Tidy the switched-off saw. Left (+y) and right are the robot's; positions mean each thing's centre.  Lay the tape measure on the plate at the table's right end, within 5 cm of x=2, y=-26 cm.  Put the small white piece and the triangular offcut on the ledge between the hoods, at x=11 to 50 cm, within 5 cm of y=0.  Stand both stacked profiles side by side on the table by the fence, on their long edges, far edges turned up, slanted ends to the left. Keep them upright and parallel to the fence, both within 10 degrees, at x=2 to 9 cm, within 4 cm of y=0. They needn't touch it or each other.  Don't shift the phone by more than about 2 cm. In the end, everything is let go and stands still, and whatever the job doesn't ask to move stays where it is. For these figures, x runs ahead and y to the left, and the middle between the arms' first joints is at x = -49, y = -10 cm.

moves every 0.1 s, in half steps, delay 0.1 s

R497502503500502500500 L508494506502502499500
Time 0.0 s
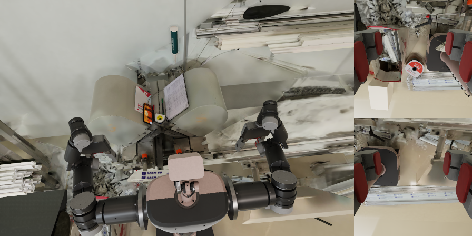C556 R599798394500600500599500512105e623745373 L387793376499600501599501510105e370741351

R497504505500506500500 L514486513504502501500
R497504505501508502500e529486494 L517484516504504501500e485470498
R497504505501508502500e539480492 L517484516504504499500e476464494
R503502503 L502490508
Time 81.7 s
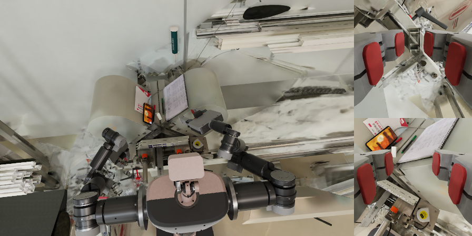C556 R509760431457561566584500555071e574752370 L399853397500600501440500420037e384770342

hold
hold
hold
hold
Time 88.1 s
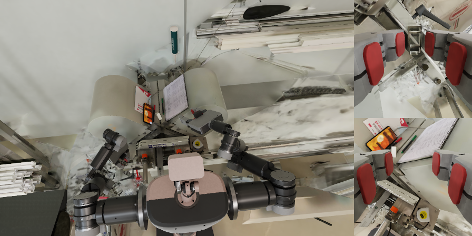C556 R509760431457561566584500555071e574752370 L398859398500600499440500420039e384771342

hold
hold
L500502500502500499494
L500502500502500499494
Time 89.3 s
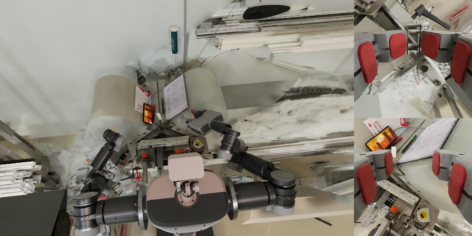C556 R509760431457561566584500555071e574752370 L398860398500600499440500420016e384771342

hold
hold
hold
hold
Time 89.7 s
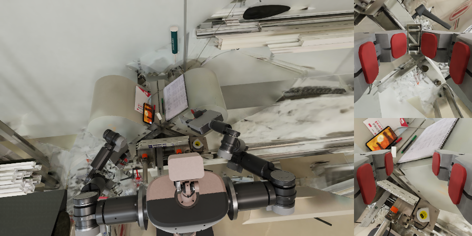C556 R509760431457561566584500555071e574752370 L398860398500600500440500420016e384771342

L500490500
L502482499
L502480499
L500476500
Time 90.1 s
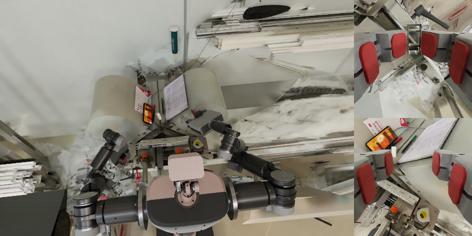C556 R509760431457561566584500555071e574752370 L398858398500600499440499420016e384771342

L500460500
L501448502
L501448504
L501448504
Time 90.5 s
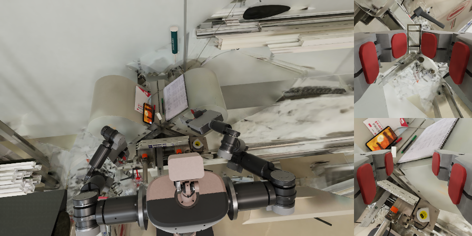C556 R509760431457561566584500555071e574752370 L398849397499600499440499420016e384768344

L501470502
L501492502
hold
hold
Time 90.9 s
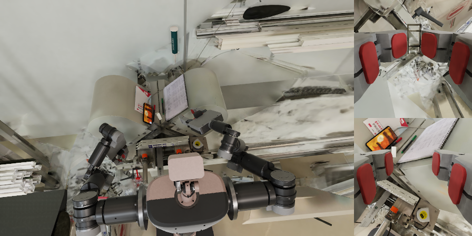C556 R509760431457561566584500555071e574752370 L398844398499600500440500420016e384766346

hold
hold
hold
hold
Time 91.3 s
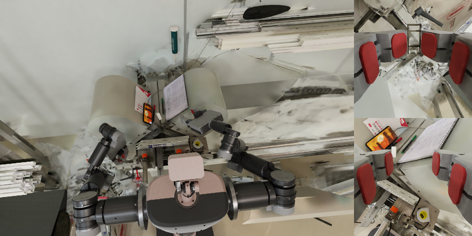C556 R509760431457561566584500555071e574752370 L398844398500600500440500420016e384766346

hold
hold
hold
hold
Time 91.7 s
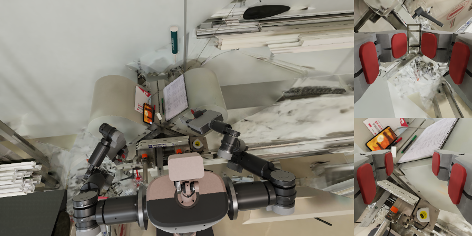C556 R509760431457561566584500555071e574752370 L398844398500600500440500420016e384766346

hold
hold
hold
hold
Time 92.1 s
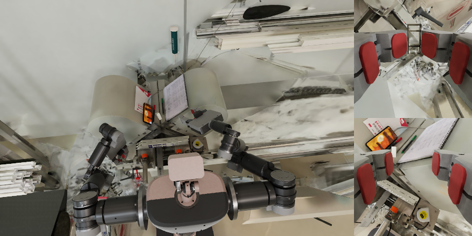C556 R509760431457561566584500555071e574752370 L398844398500600500440500420016e384766346

hold
hold
hold
hold
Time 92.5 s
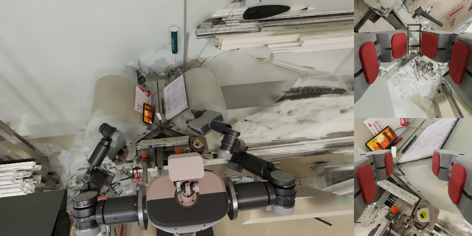C556 R509760431457561566584500555071e574752370 L398844398500600500440500420016e384766346

hold
hold
hold
hold
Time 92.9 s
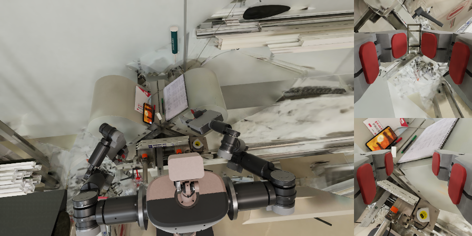C556 R509760431457561566584500555071e574752370 L398844398500600500440500420016e384766346

hold
hold
hold
hold
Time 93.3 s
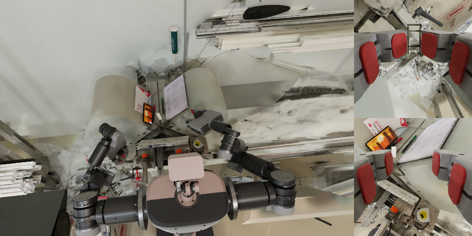C556 R509760431457561566584500555071e574752370 L398844398500600500440500420016e384766346

hold
hold
hold
hold
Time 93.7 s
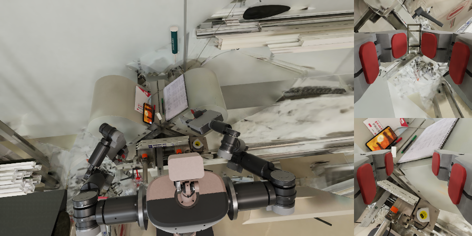C556 R509760431457561566584500555071e574752370 L398844398500600500440500420016e384766346

hold
hold
hold
hold
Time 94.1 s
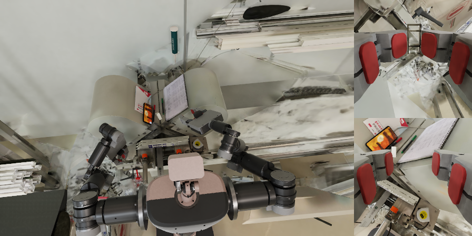C556 R509760431457561566584500555071e574752370 L398844398500600500440500420016e384766346

hold
hold
hold
hold
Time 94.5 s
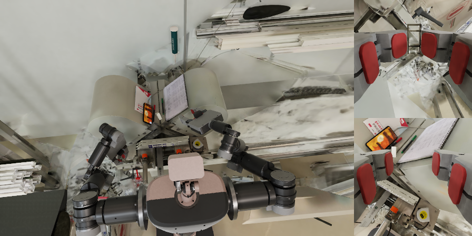C556 R509760431457561566584500555071e574752370 L398844398500600500440500420016e384766346

hold
hold
L507492504499492498500
L514484507501484498500
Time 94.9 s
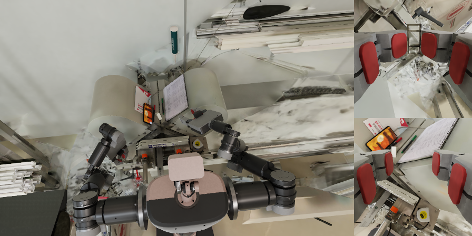C556 R509760431457561566584500555071e574752370 L398844398500600499442500418016e385766346

L522472511501476496500
L526466514500470494500
L529462517502466493500
L529462517502466493500
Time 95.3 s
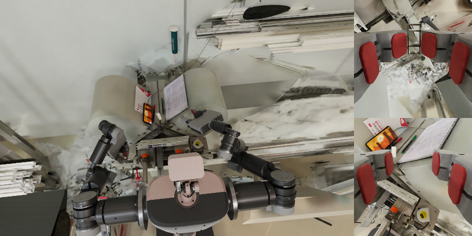C556 R509760431457561566584500555071e574752370 L404837400504600500462502408016e388763349

L529462517500466494500
L531460516500464492500
L531460516502466493500
L531460516502466493500
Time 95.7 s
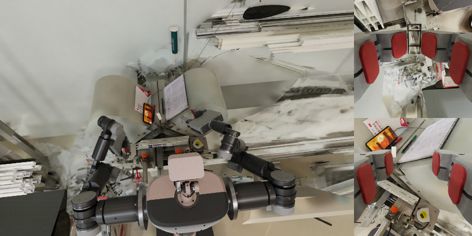C556 R509760431457561566584500555071e574752370 L410829404509600503489504401016e393760352

L529462517502466493500
L529462517502466493500
L531460516502466491500e515482510
L531460515500464492500e515480510
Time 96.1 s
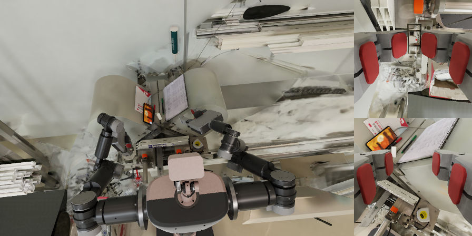C556 R509760431457561566584500555071e574752370 L415821407512599506513505401016e398757354

L529462515500466494500
L529462517502466493500
L531460516502466493500
L531460515500466494500
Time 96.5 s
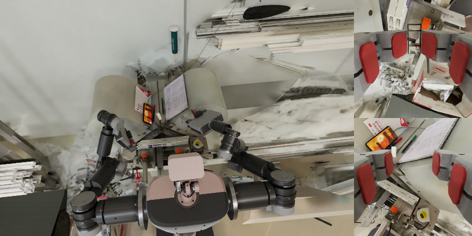C556 R509760431457561566584500555071e574752370 L422813410515598511539504408016e403754356

L531460516502466493500
L532460520502466493500
L536456526504466491500
L534454528506466490500e514478507
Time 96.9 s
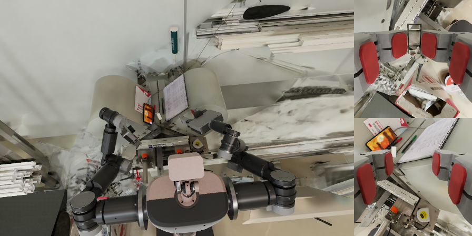C556 R509760431457561566584500555071e574752370 L429803415517597517565502424016e410749357

L539452537508468492500e510476508
L541450545510470491500
L549444559515472488500
L550442570518476489500
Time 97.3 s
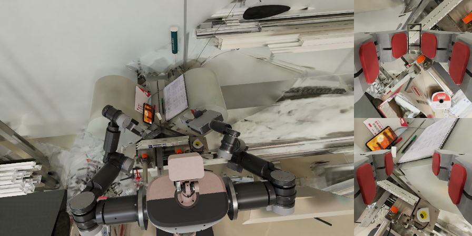C556 R509760431457561566584500555071e574752370 L437793423519594528580501441016e413744358

L551442573520480489500e502478506
L551442575522480488500e495484505
L541450570518480491500
L540452564516482491500
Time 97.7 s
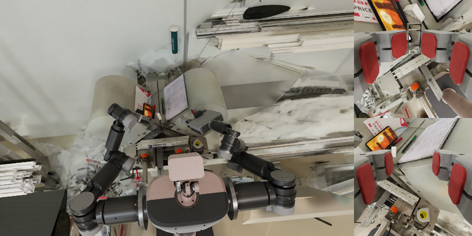C556 R509760431457561566584500555071e574752370 L448781439522587545590501455016e415740359

L531464546513488494500
L521476534509492495500e487490506
L515486525507494496500e477494506
L508490523506496498500
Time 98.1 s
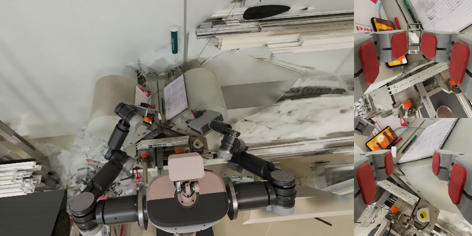C556 R509760431457561566584500555071e574752370 L455774449521581555593500464016e417738360

L510496522506496498500
L509500525506496498500
L508506523506496498500
L506510521505496497500e480514501
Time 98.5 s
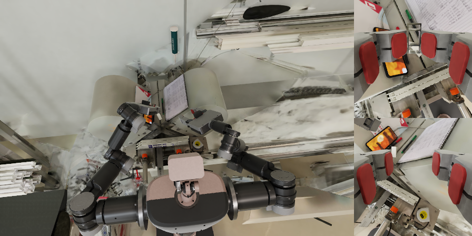C556 R509760431457561566584500555071e574752370 L457773454521578559594500467016e416738360

L504516522505498497500e474514503
L497520521
L501522518504500499500
L501522518506500498500
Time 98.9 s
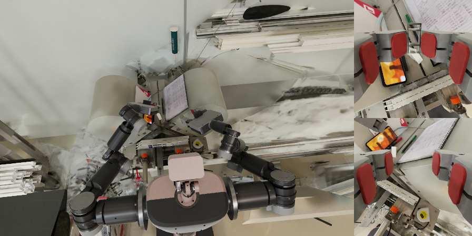C556 R509760431457561566584500555071e574752370 L458776458522576562595499468016e413741360

L501522518504498499500
L501522518504498499500
L499522519e481514499
L498520515504500499500e479510499
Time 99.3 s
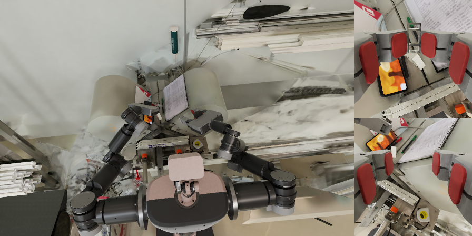C556 R509760431457561566584500555071e574752370 L458781463522573564595499469016e412746359

L498516517
L501520518504500499500
L501520518506498498500
L500522516
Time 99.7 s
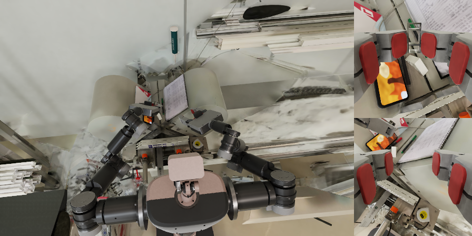C556 R509760431457561566584500555071e574752370 L458785467522570567595499469016e409749358

L500522516504500499500
L501522518
L501522518504500499500
L500516516504498499500
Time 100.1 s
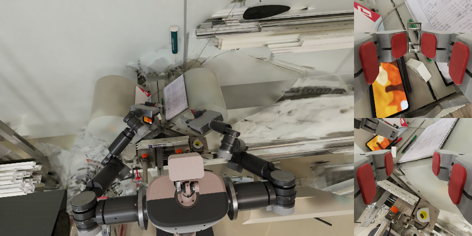C556 R509760431457561566584500555071e574752370 L459789471523568570595499470016e409753357

L502518516504498499500
L502520516
L500524516502500499500e489504499
L501520518e491506498
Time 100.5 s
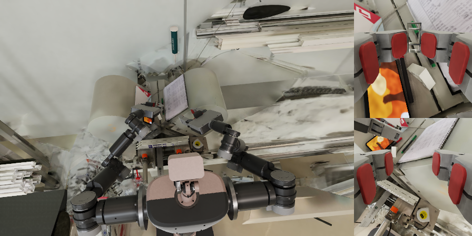C556 R509760431457561566584500555071e574752370 L459792475523566571595499470016e409755356

L499520519504500501500
L498522517
L500522515502500499500
L502522514
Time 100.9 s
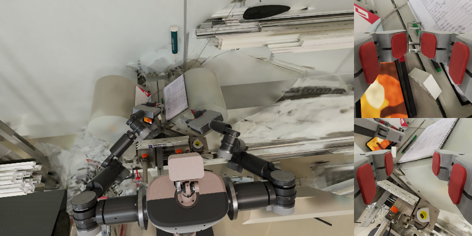C556 R509760431457561566584500555071e574752370 L459797479523565573595500470016e408756356

L502522514
L500522515
L499516513
L500512508
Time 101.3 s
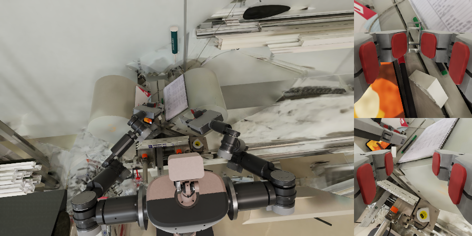C556 R509760431457561566584500555071e574752370 L459803482523565573596499470016e409756356

L502510506
L500510506
L499506502
hold
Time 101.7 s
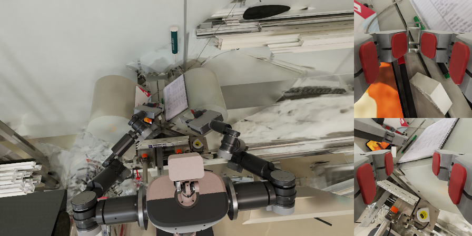C556 R509760431457561566584500555071e574752370 L459804483523564573596499470016e410755356

L500498500500500500511
L500496500500500500511
L500496500500500500511
L500498500500500500510
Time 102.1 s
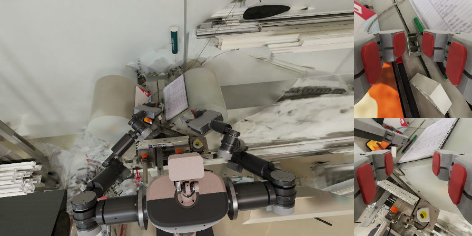C556 R509760431457561566584500555071e574752370 L459803483523564573596499470032e410755356

L500496500
L500496500
L499482488
L500466475498500501500e483492505
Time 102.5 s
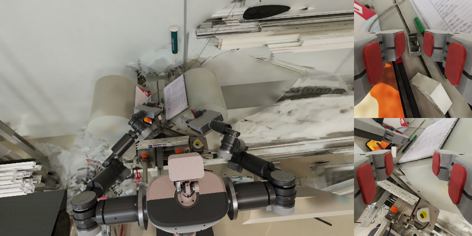C556 R509760431457561566584500555071e574752370 L459802482523564573596499471033e409755356

L500458469496500501500e481486507
L499452465497502503500
L497452457496502501500
L495454450496502501500
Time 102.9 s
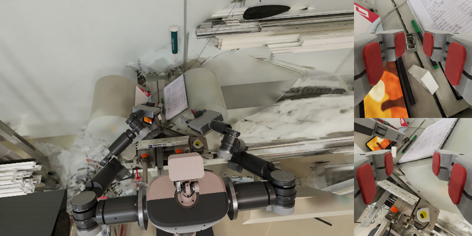C556 R509760431457561566584500555071e574752370 L459794475523567571595499470033e406753357

L494448438494502502500
L493442427494502502500
L492438430494502502518
L490436430494502502518
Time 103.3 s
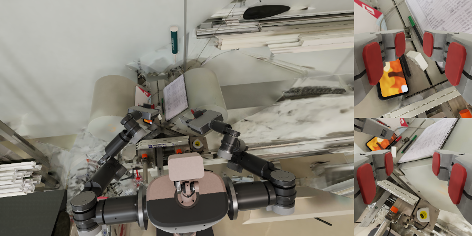C556 R509760431457561566584500555071e574752370 L457783461522571567595500469040e405751358

L491438436496502501518
L492442438494502502513
L494456454496502501511
L498464468498502501508
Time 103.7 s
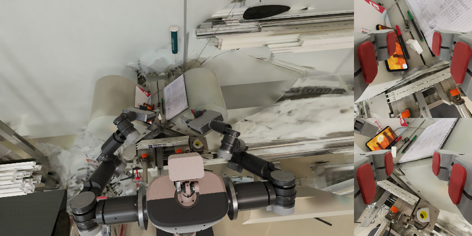C556 R509760431457561566584500555071e574752370 L454769446522574564595500468069e405744360

L500482484
L499494498
hold
hold
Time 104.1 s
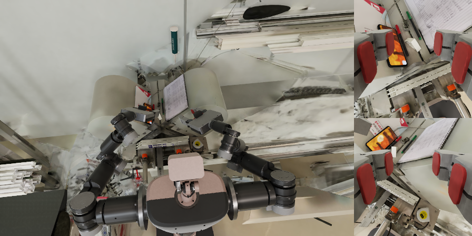C556 R509760431457561566584500555071e574752370 L454767444522574563594500467069e406742360

hold
hold
hold
hold
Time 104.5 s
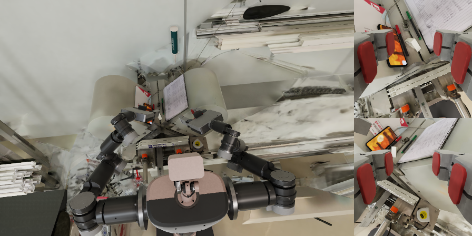C556 R509760431457561566584500555071e574752370 L454767444522574563594500467069e406742360

hold
hold
hold
hold
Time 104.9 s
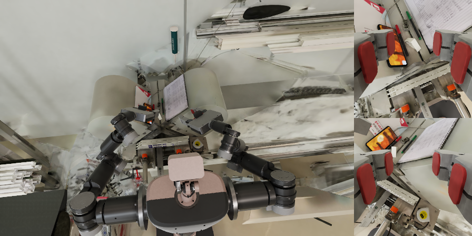C556 R509760431457561566584500555071e574752370 L454767444522574563594500467069e406742360

hold
hold
hold
hold
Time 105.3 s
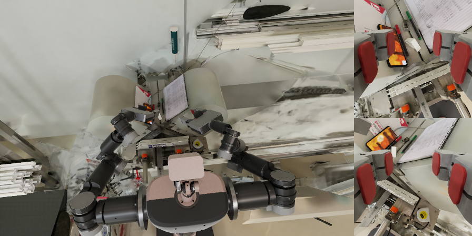C556 R509760431457561566584500555071e574752370 L454767444522574563594500467070e406742360

hold
hold
hold
hold
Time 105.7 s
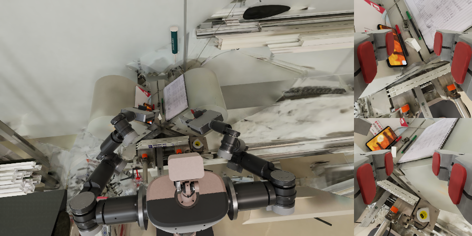C556 R509760431457561566584500555071e574752370 L454767444522574563594500467071e406742360

hold
hold
hold
hold
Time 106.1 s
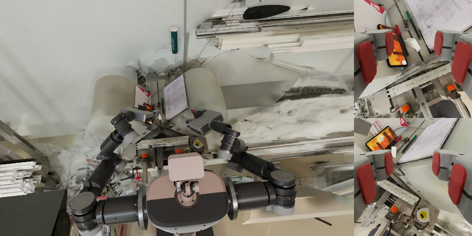C556 R509760431457561566584500555071e574752370 L454767444522574563594500467071e406742360

hold
hold
hold
hold
